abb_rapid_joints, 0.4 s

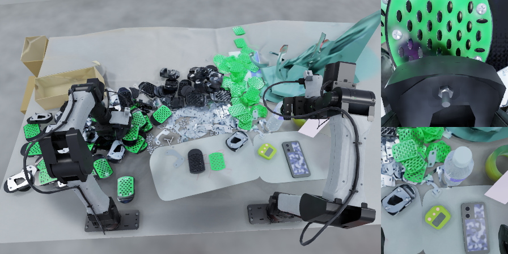R joints -13 76 98 -83 -7 -11, 276 -350 309, 49 1 -87, 0 -100 -1, 98. L joints 4 108 89 -74 8 96, 340 310 105, -5 -14 -99, -100 2 4, 65. Camera -103 11 924, 47 -1 -88, -4 -100 -1
T_ROB_R: MoveAbsJ [-12.8,76.1,97.9,-83.0,-6.7,-10.5], vmax, fine, tool0;
T_ROB_R: g_MoveTo 98.2;
T_ROB_L: MoveAbsJ [4.2,108.2,88.8,-74.0,8.3,95.6], vmax, fine, tool0;
T_ROB_L: g_MoveTo 65.2;

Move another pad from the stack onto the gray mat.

T_ROB_L: MoveAbsJ [2.7,106.6,94.1,-80.2,9.1,93.7], vmax, fine, tool0;
T_ROB_L: g_MoveTo 52.2;
